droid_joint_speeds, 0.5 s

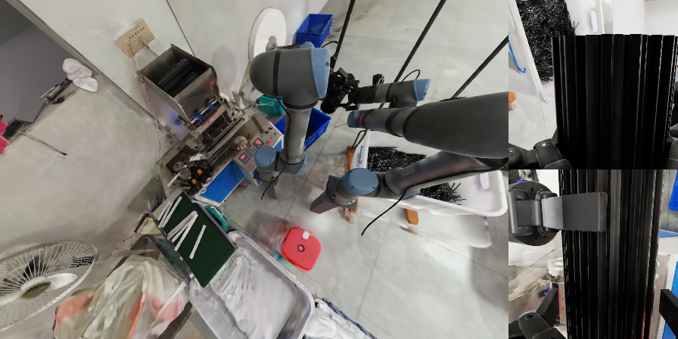R joints -76 -88 -139 1 142 51, 408 -41 956, 23 86 -45, -12 -43 -90, 88. L joints -82 -102 -101 -105 35 43, 475 -68 945, -24 -87 -44, -11 -43 90, 70. Camera -305 32 1575, 30 29 -91, 36 -92 -18

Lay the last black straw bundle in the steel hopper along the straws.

[-0.33, 0.30, 0.10, -0.78, 0.21, -0.46, 0.00, 0.00, 0.00, 0.00, 0.00, 0.00, 0.00, 0.66]
